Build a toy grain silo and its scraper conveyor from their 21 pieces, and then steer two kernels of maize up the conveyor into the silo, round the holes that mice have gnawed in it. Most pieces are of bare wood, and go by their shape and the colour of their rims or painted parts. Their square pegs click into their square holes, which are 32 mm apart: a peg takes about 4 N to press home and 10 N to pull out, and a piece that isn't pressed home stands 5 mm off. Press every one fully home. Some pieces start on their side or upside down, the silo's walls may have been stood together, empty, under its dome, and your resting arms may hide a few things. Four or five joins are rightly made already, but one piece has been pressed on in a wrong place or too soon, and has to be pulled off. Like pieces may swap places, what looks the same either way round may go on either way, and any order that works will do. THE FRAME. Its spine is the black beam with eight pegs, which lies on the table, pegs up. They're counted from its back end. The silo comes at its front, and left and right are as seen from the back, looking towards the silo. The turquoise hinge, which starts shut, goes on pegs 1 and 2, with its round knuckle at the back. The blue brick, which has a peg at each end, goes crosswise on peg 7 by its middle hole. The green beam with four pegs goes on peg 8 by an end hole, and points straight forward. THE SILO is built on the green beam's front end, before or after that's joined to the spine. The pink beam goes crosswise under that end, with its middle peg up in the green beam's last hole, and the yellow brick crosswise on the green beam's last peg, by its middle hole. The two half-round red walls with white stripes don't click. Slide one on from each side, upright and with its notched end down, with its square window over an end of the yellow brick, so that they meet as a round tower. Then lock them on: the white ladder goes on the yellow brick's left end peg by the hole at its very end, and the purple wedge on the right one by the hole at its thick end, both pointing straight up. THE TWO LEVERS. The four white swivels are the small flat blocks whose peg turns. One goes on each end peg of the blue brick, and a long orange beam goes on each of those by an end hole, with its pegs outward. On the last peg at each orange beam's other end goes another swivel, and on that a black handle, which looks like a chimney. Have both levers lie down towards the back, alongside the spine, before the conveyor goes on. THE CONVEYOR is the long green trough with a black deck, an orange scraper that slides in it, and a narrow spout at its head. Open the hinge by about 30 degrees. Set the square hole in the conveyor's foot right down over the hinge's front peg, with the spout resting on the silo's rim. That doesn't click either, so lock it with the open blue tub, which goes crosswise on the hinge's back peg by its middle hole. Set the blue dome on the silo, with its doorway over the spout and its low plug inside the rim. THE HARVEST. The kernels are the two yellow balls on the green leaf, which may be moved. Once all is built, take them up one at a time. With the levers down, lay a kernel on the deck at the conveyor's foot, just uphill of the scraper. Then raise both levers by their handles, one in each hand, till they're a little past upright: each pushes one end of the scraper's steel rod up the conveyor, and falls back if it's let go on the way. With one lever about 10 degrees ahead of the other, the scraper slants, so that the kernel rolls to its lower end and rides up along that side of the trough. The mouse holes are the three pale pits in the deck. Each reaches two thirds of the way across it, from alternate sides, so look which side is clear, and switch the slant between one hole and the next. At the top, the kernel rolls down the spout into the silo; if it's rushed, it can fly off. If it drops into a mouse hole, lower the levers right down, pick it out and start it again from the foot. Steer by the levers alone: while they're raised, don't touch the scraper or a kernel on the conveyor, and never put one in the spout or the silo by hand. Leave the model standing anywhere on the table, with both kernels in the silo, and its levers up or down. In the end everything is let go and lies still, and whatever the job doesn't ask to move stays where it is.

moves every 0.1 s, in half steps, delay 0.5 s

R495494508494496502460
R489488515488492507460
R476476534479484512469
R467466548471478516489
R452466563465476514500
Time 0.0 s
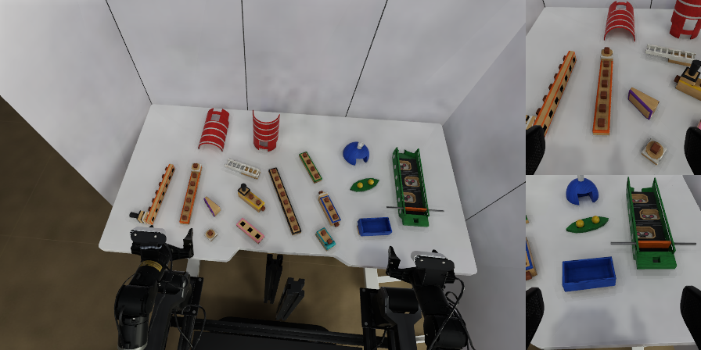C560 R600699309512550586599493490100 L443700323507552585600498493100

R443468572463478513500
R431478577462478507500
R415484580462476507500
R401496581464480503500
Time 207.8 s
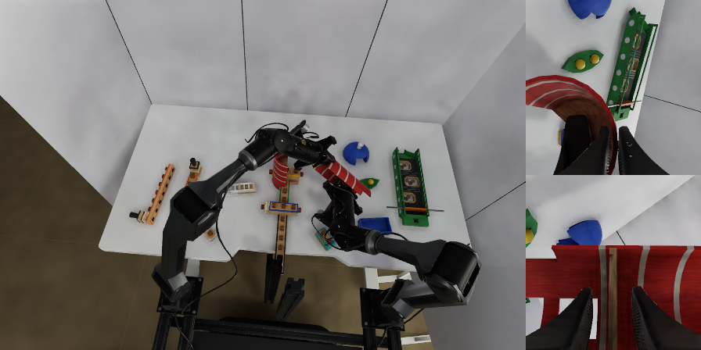C560 R565711364516542589422450538027 L555693374578562512560421515005

R508504495
R506504496
R506504496
R506504498
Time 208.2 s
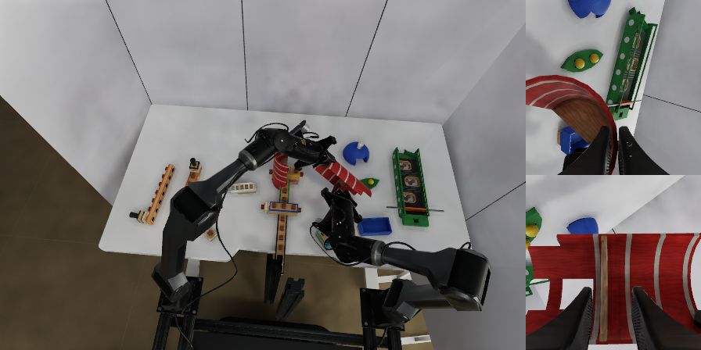C560 R564708358516542589422450538027 L555693374578561512560421515005

R504502500
hold
hold
hold
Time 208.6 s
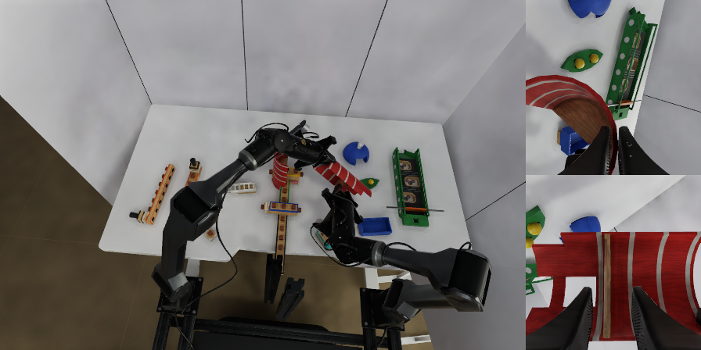C560 R565708358517542589422451538027 L555693374578561512560421515005

R505488486495510512500
R510476473492518523500
R519458463482536551500
R523446458473548574500
R513440453467548597500 L498494498510508505496
R500440448463544607500 L496490496523518510496
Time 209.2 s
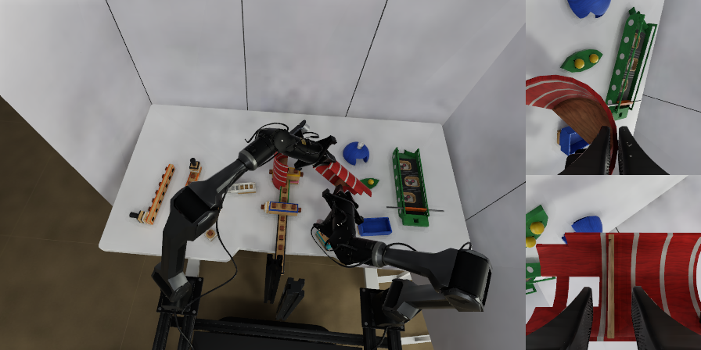C560 R565708357517543589423450539027 L555693374578561512560421515005

R478454449468534615500 L486484495544534525496
R461464453474528620500 L476488496563548538496
R447474464485526623500 L462498503574556551496
R438474474493528627500 L453512511578560559496
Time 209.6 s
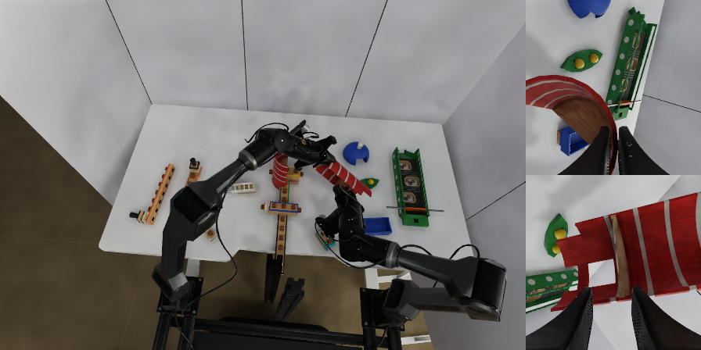C560 R569699349516563576462433564027 L555691374578561513559421513005

R445478486499534626500 L443538518577560567496
R453480493499540626500 L438554524575562571496
R474478504503544622500 L438586526567560571496
R491476511504548618500 L440608526559558570496
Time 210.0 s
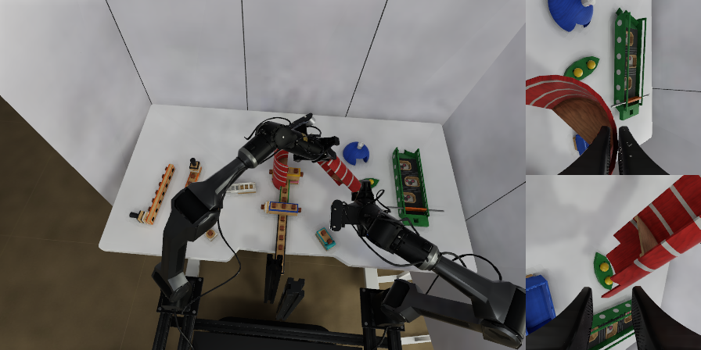C560 R566694341486574565519437576027 L552685374572568516569434471005

R503476516507540596500 L453606519538540551496
R509476515507534576500 L471584514524524530496
R507474514507520546500 L485542511513510513496
R501476512506510528500 L493516509508504505496
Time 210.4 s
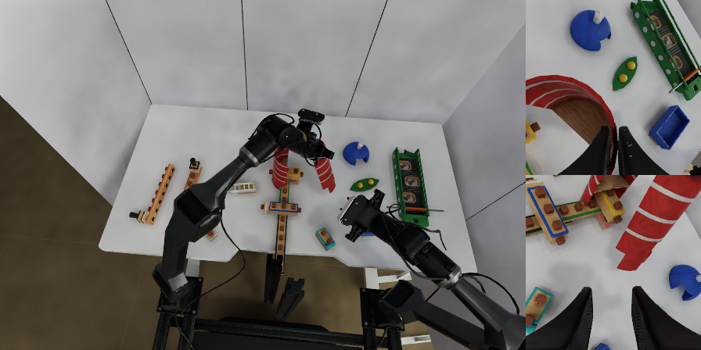C560 R561695339458557571568468566027 L543692376553581524566478429005

R499478510507504514500 L494502506506502504496
R497480508507502508500 L492502505
R499482508506502506500 L492504505
R499482508508502505500 L492504505
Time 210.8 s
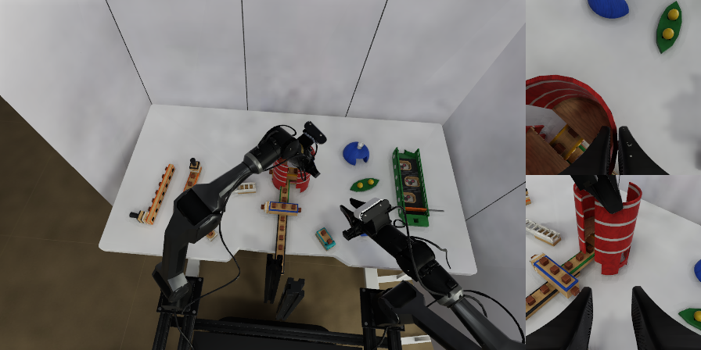C560 R562694339454541579585495552027 L539705377542587526557497418005

R498484506506502504500 L494504504
R498488504 L496502502
R498496502
R498496502
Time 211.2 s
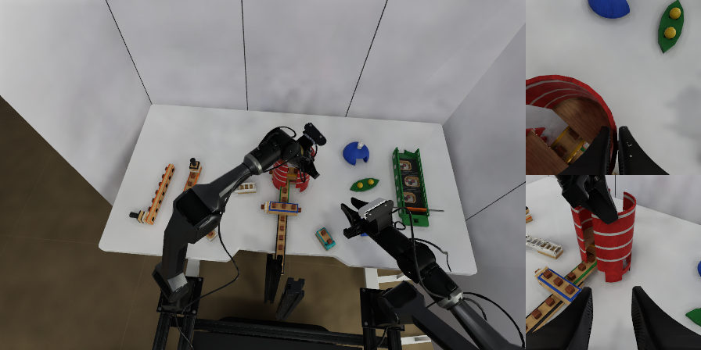C560 R562694340453539580586498551027 L539704378543586527557497418004

R498496500
hold
hold
hold
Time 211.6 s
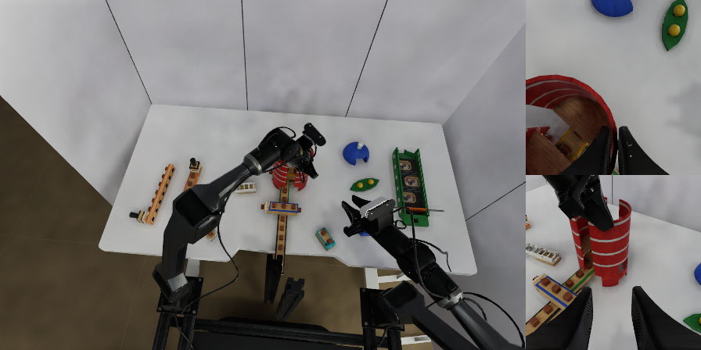C560 R562692341454536581587498550027 L538705378542587528557499418004

hold
hold
hold
hold
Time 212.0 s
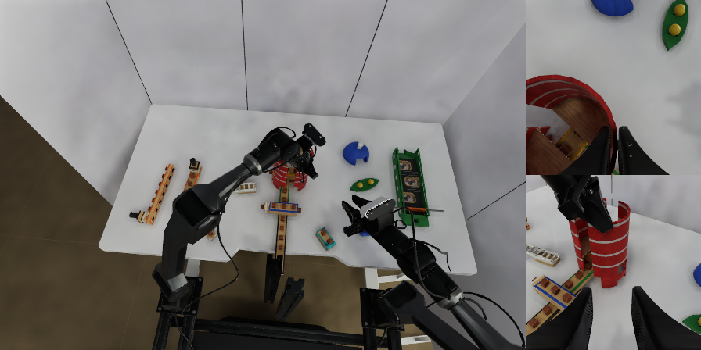C560 R562692341454536581587498550027 L538705378542587528557499418004

L494502500
L486504501
L480504501500498498496
L476504506
L476504508
L480504505
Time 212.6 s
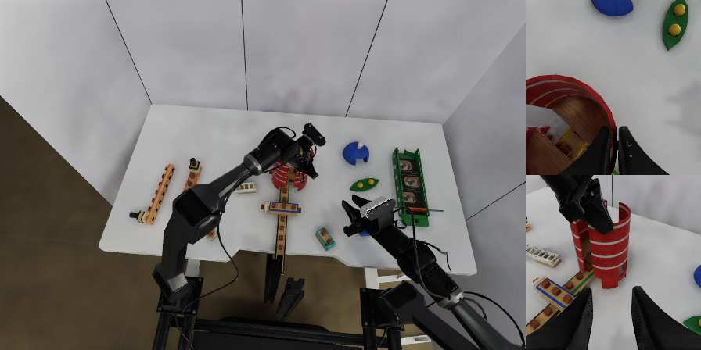C560 R562691341454535581587498550027 L538705378542587528557499418005

L488502503
L494502500
hold
hold
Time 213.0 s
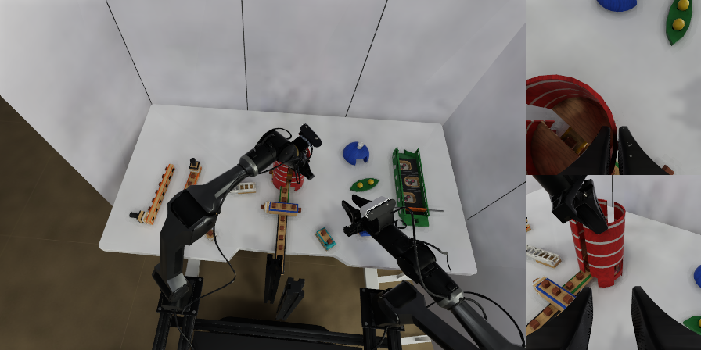C560 R562691341454535581587498550027 L535706378541586529557501418004

hold
hold
hold
hold
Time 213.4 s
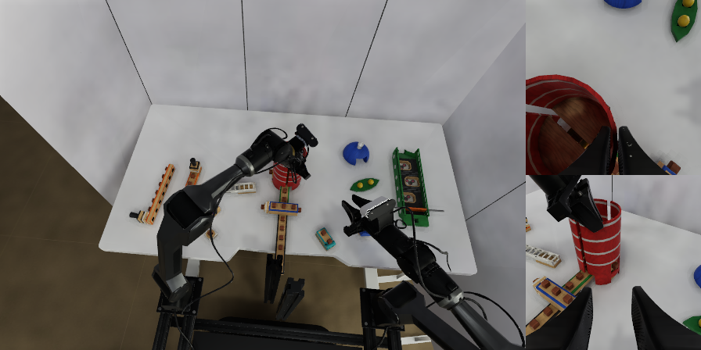C560 R562691341454535581587498550027 L533706378541586529557501418004

hold
hold
L498500498
L494500498
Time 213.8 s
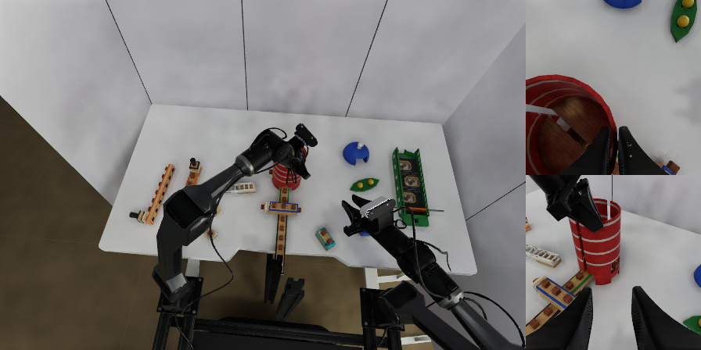C560 R562692341454536581587498550027 L533706379542586529557500418004

L490500499
L486500499
L490500501
L494500500
L496500500
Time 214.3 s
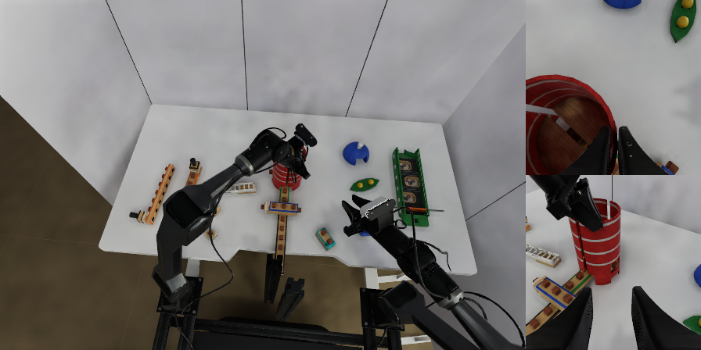C560 R562692341454536581587498550027 L533706378542586529557499418004

hold
hold
hold
hold
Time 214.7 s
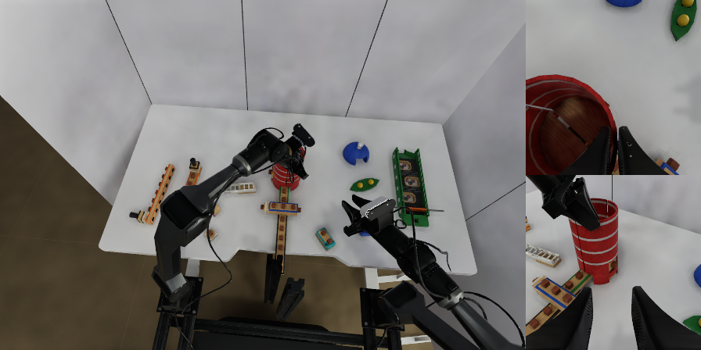C560 R562692341454536581587498550027 L532706378542586529557499418004

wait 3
L500504498
L500506498
L500506498
hold
L498504500
L496504500
L494504500
L494504500
L496504500
L498504502
hold
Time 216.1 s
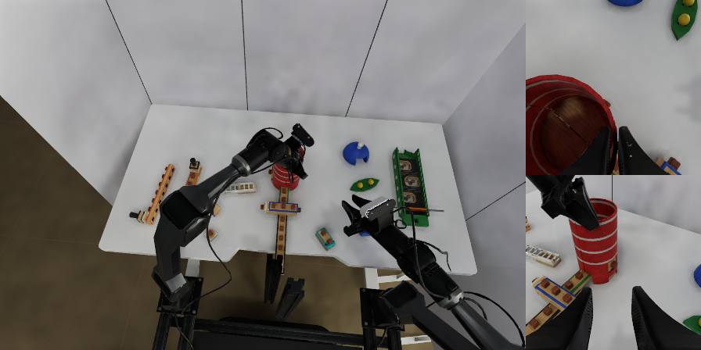C560 R562692341454536581587498550027 L531706378542586529557499418004

L498504502
hold
L500502500498498500518
L500502500498498500518
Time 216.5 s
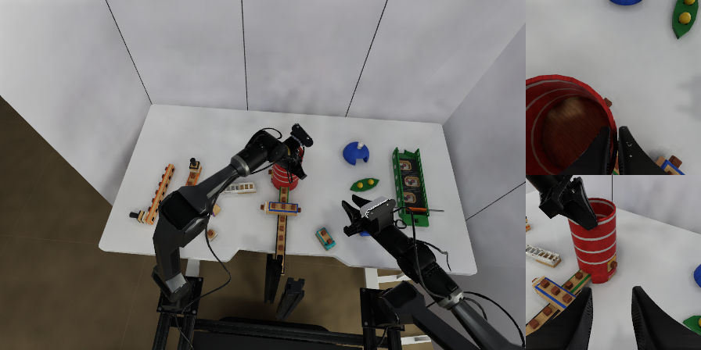C560 R562692341454536581587498550027 L531706378542586529557499418004

L500502500498498500513
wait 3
L493486492
L485470487
L466442476502504504535
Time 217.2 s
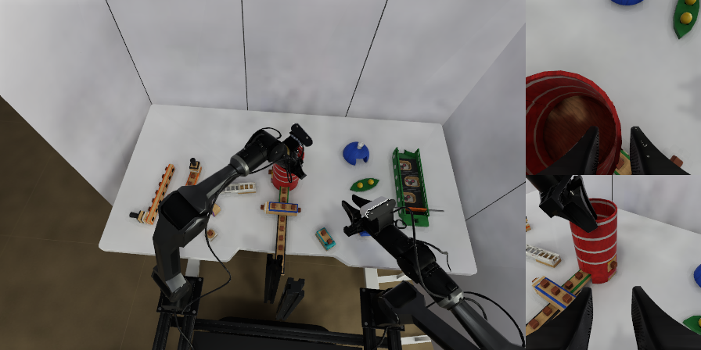C560 R562692341454536581587498550027 L530706378542586529558499418021

L452416467507508508535
L421456459516530533521
L396508453526552560500
L382568450528570580500
L378600448522578589500
L376606451514580589500
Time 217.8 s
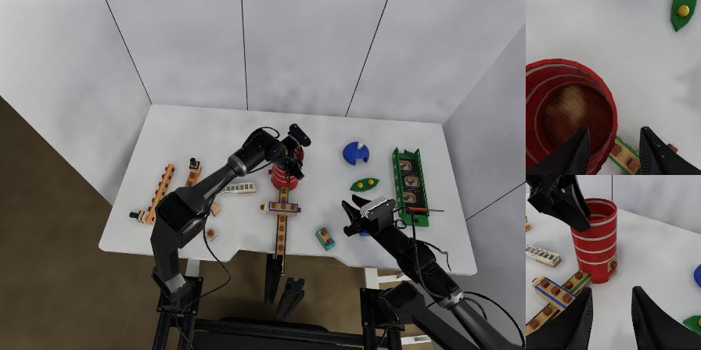C560 R562692341454536581587498550027 L526701375541587527557499418053

L374602451508578586500
L370594451502574582500
L368588451496572581500
L369580457491568577500
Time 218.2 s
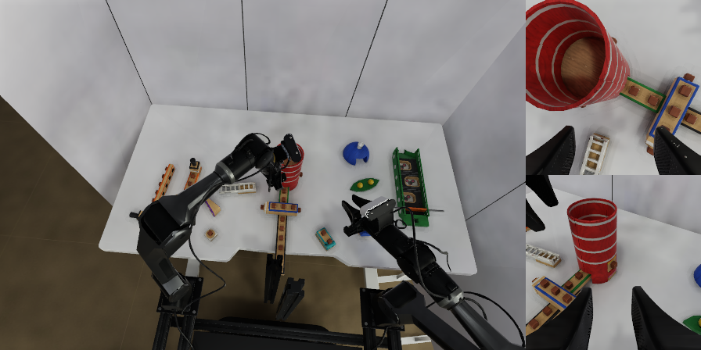C560 R562692341454536581587498550027 L509706367517595528524523406055

L373576463489566571500
L402560477492552551500
L431548491494538534500
L468526502499522516500
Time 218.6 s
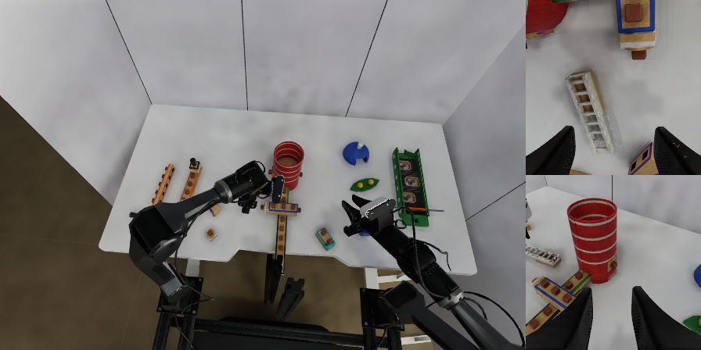C560 R562692341454536581587498550027 L488723358484595527472522406055

L486510507502512506500
L496502506502508502500
L498500506
L498500504
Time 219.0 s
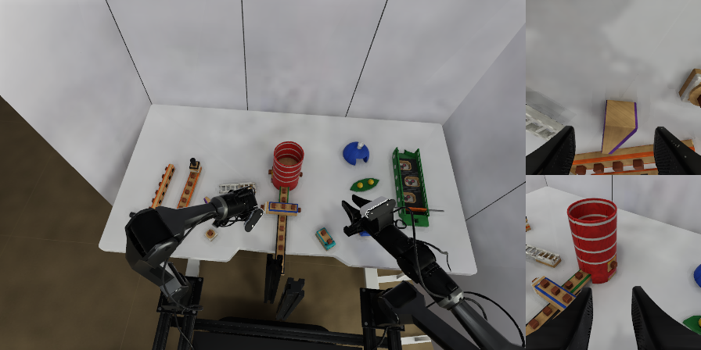C560 R562692341454536581587498550027 L469735352461588528442500419055

L498500504
L498498504
hold
hold
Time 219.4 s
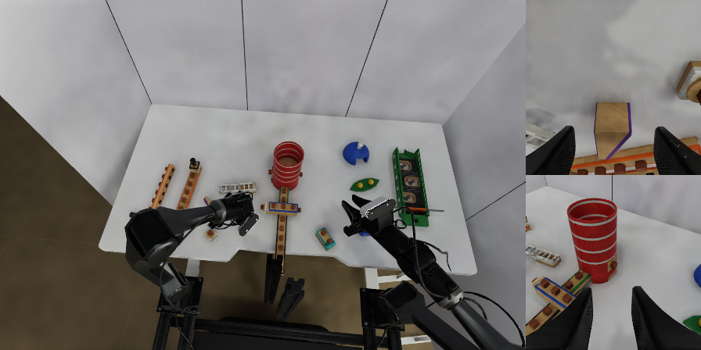C560 R562692341454536581587498550027 L469736352461587529440500420055

hold
hold
hold
R497486510492502503528 L492516505
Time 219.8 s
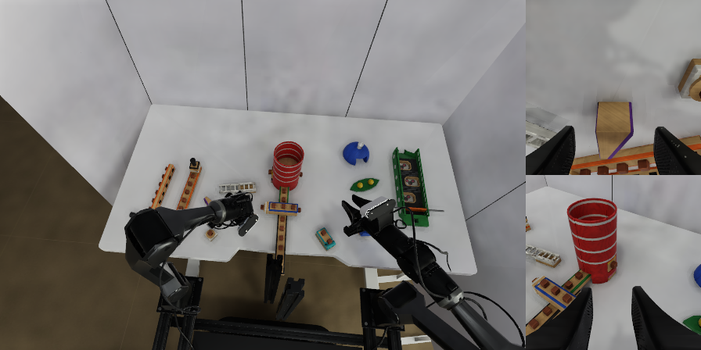C560 R562692341454536581587498550027 L468736352461587530438500422055

R495472520484502503528 L485530511
R480442531472498508515 L481540515
R467420540463494513500 L481544515
R441404542461482519500 L485540513
R423398543461472523500 L487534509
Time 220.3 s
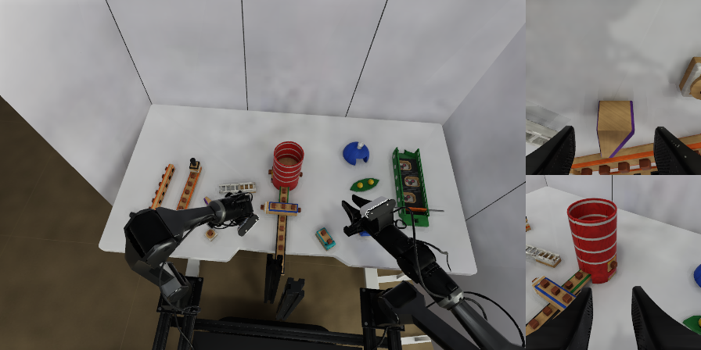C560 R562690341454537581587499550046 L468736353462587531437500422055

R421430540473472518500 L492522505
R428460535483476515500 L496514502
R455490521491488509500 L498510500
R478496508496494504500 L498508498
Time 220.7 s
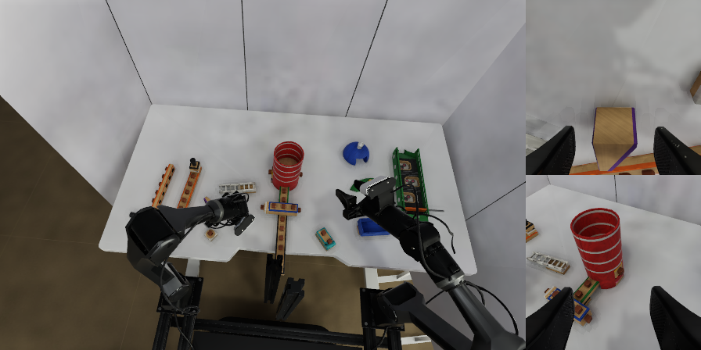C560 R557678348450547573586512550054 L465741355462587531437501422055

R492498497 L498508498498498504460
R496496494 L498508498498498504460
R496496494 L500506498498498502460
R496498496 L500504498498500502470
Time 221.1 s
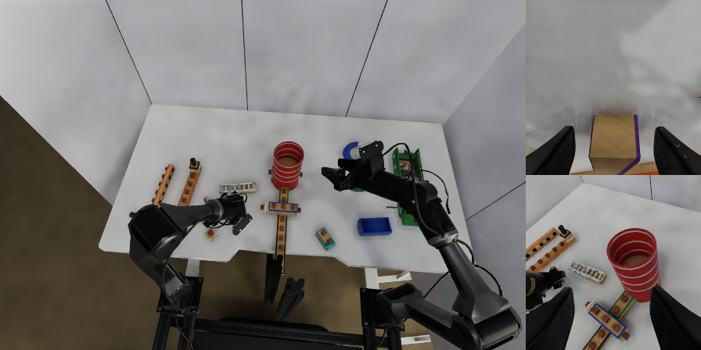C560 R547670356438551560578526558054 L464743356463587532437501422055

R496498496 L500504498498500502470
R498498496 L500502498498500502470
hold
hold
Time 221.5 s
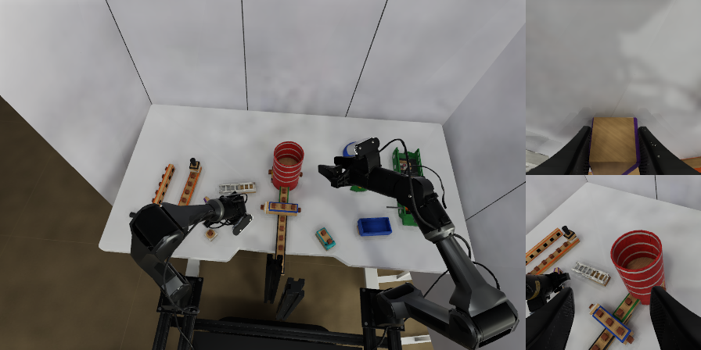C560 R546670356438551560577526558054 L464744356462587531438501422031

hold
hold
hold
hold
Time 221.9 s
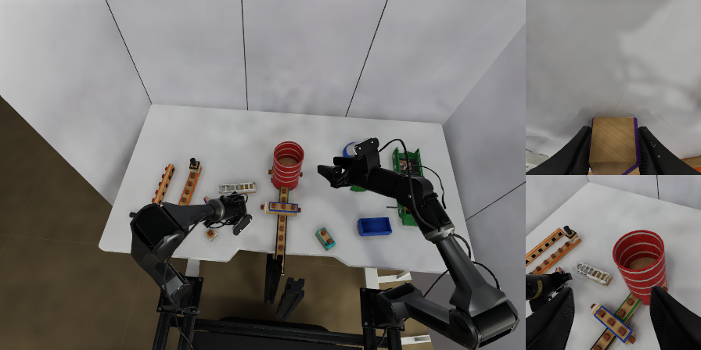C560 R546670356437551559577527558054 L464744356461587531438500422031

L500484498
L500464498
L520432493501478482490
L543404489501458464490
L577402481500432440490
L598414473495418428490
L616422470488410419490
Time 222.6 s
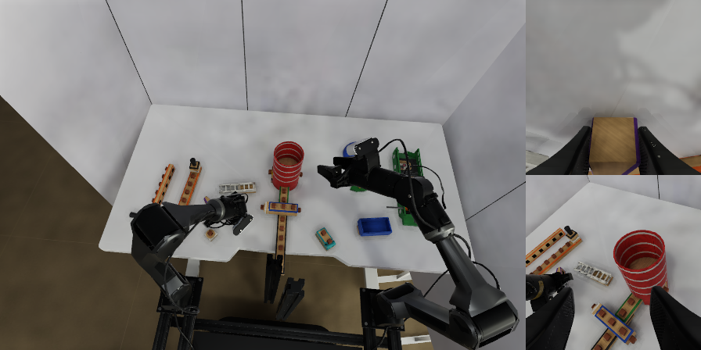C560 R545670356437551559577527558054 L464742356460587530438498422031

L626420473484408417490
L635412475476410415490
L639406476470412414490
L639398476460414415490
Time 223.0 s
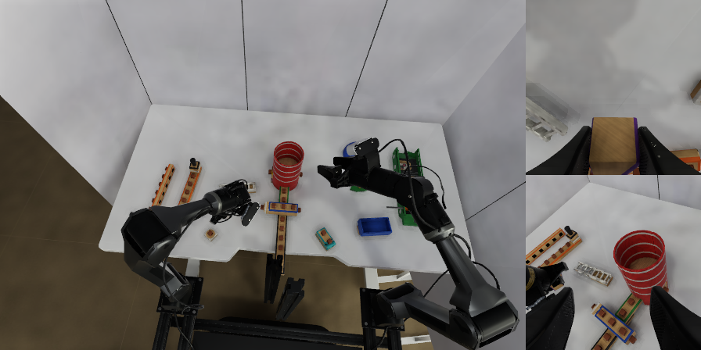C560 R546670356437551559577527558054 L476731353479596517470510405031

L639392480454418415490
L634384491448420417490
L630378501444422418490
L618374518438424420490
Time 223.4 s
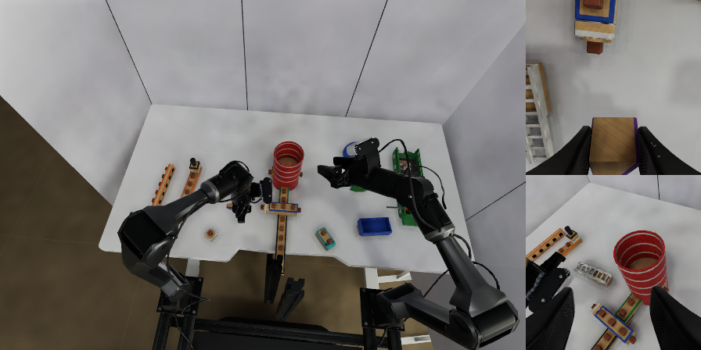C560 R546670356437551559577527558054 L494722350512599503516501401031

L606372531434424422490
L590370548433426425490
L574370561431426427490
L551376577431430429490
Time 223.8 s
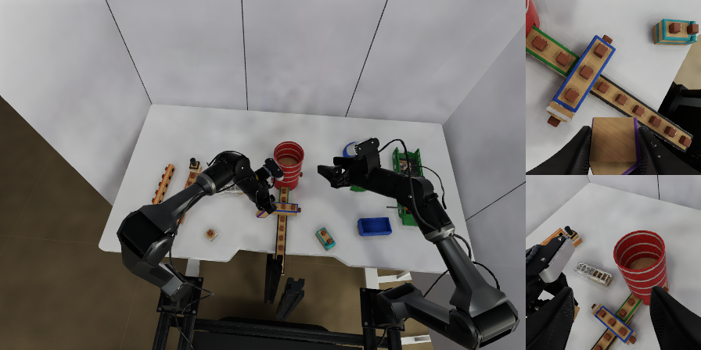C560 R546670356437551559577527558054 L515709346552585491550461423031

L536382584429432433490
L517406575442446446490
L504426564455458457490
L499450538476476474490
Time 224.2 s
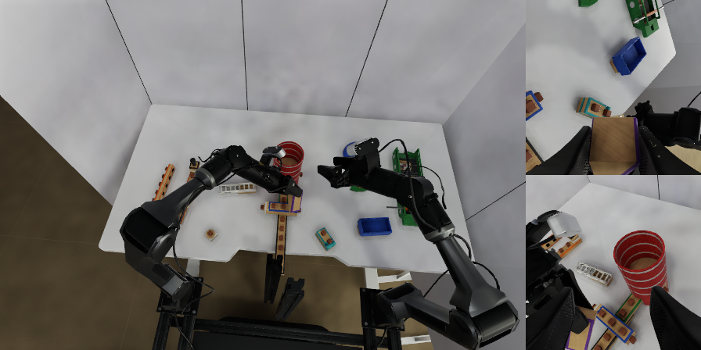C560 R546670356437551559577527558054 L531694352583555493551419470031

L497464516491488485490
L496472502499494492490
L496476500502496494490
L496476500502496494490
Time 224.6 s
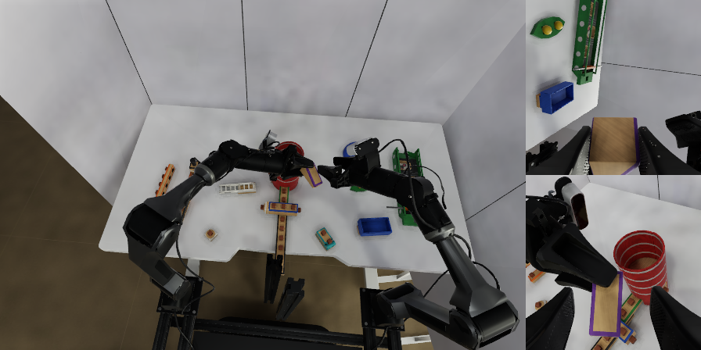C560 R546670356437551559577527558054 L536682365595529509527405515031

L496474498504498494490
L496478498
L496480496
L496484498
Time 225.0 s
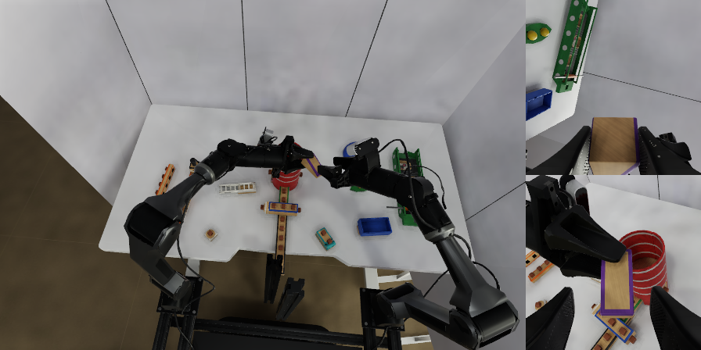C560 R546670356437551559577527558054 L536680367596525512523405521031

L498490498
L498496500
hold
hold
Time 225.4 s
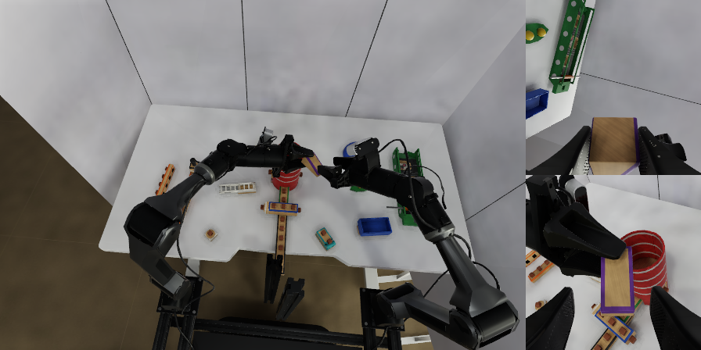C560 R546670356437551559577527558054 L536678367596523513520404521031

hold
hold
R485510515
R470520530 L502500498
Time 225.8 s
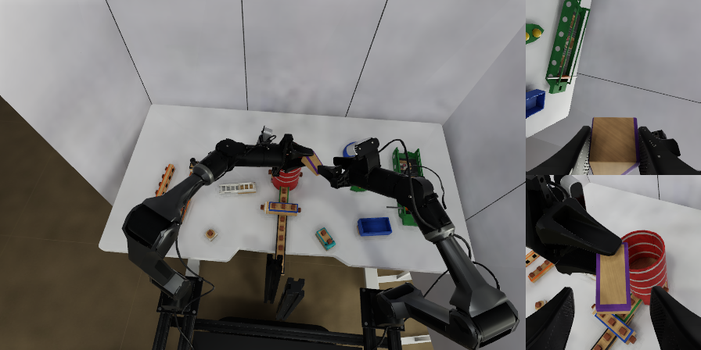C560 R546670356437551559577527558054 L536677367596523513520404520031

R459528541
R457532551
R465526547502502500500
R471520542
R482510529
R489500521
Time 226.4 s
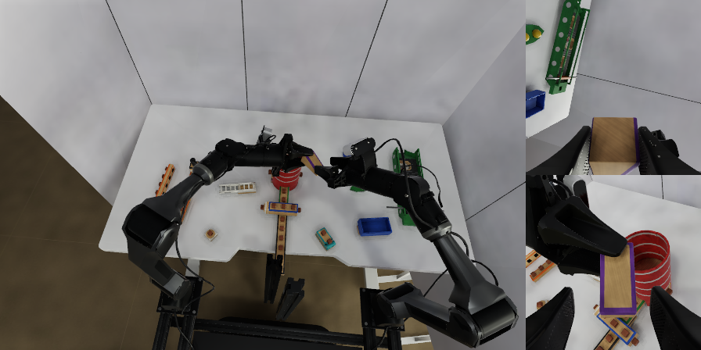C560 R542672357436551558576527560054 L536677367596523513520404520031

R493492515504502500460
R495492512504502500460
R497492512504502502460
R495494510502502502469
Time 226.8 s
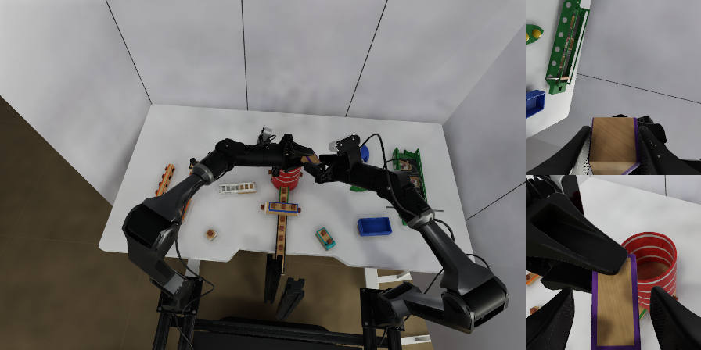C560 R537677363437552557576527559054 L536677367596523513520404520031

R495496508502502502469
R497496508502502502469
R496496506 L504502498
R498496506 L504502498
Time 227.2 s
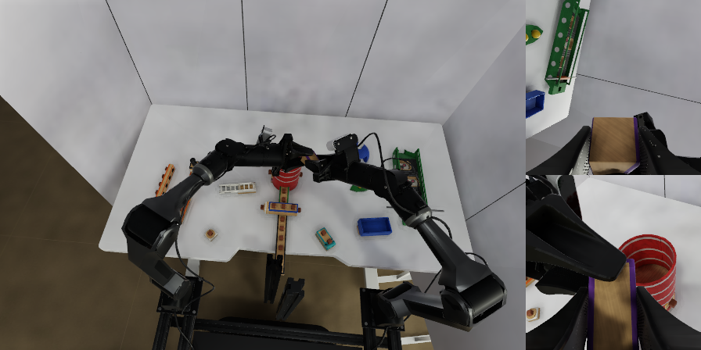C560 R537677363437552558576526559031 L535677367597523513520404520031

R498496504 L504502496
R498496502 L504502496
R498496502 L504502494498502500526
R500496502 L504500494498502500526
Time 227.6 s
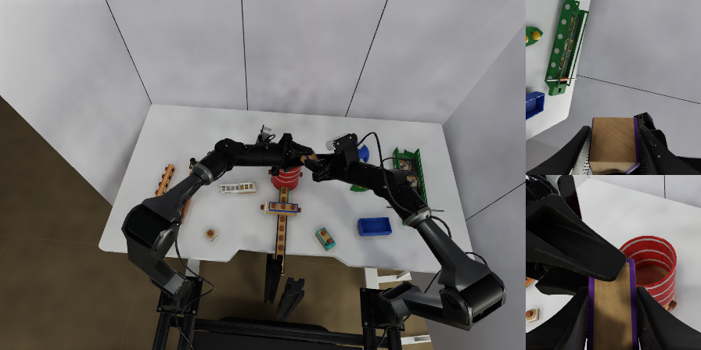C560 R537677364437552558576526559031 L535677367596523514520404520031

L504500494498502500521
R504504496 L496502504
R504506494 L493502509
R504506494 L493502509
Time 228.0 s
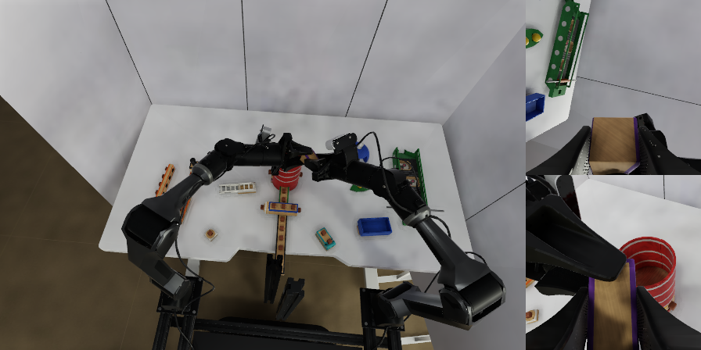C560 R537677364437552559576526559031 L535677368596523515520404520034

R504506494 L495502508
R504506494 L496502504
R502504494 L498500502
R502502496 L478496498
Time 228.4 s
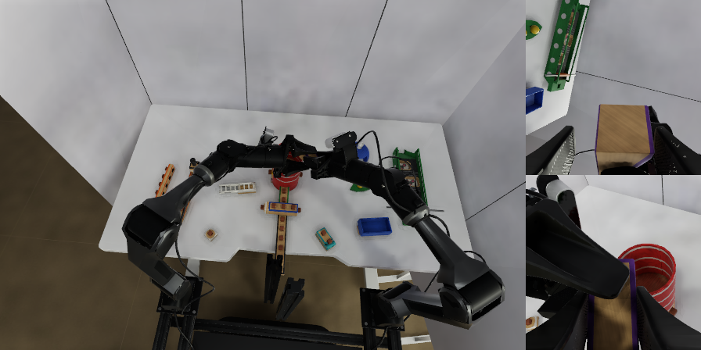C560 R536676365437550560577526559031 L537677366597523513520404521055

L458492495
L441488490
L433484489
R524492494500506500490 L433494493496498504500
